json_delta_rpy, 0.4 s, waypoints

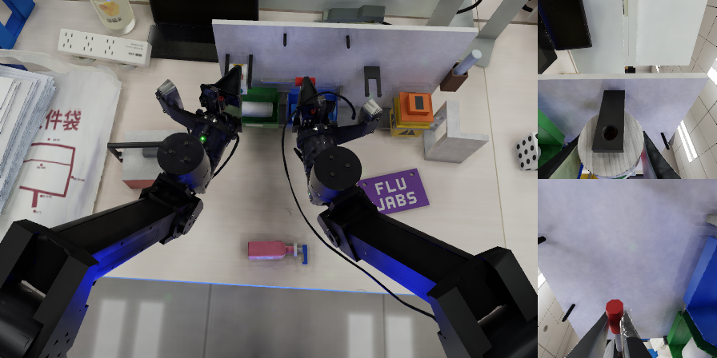R 520 -33 162, 98 20 0, 0 0 -100, 13. L 524 77 162, 95 -31 0, 0 -1 100, 48. Camera 162 13 759, 31 1 -95, 5 -100 1

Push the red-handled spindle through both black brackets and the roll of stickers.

{"right": {"position": {"x": -1.1, "y": 10.9, "z": 0.7}, "rotation": {"roll": 0.0, "pitch": 0.0, "yaw": -0.3}, "grip": 0.00}, "left": {"position": {"x": 0.1, "y": -0.2, "z": -0.2}, "rotation": {"roll": 0.0, "pitch": 0.0, "yaw": -0.2}, "grip": 0.41}}
